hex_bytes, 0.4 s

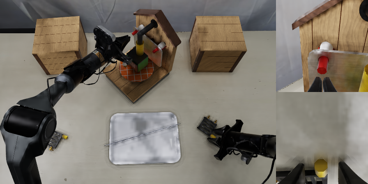R 277 836 232, -47 81 36, -62 -1 -79, 32. L -47 654 539, 65 21 73, 75 0 -67, 0. Camera 852, -1 89 45, 100 1 0

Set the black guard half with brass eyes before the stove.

7FE8018017F77F27FCFFF7BE83A79980D7AB84BCC4
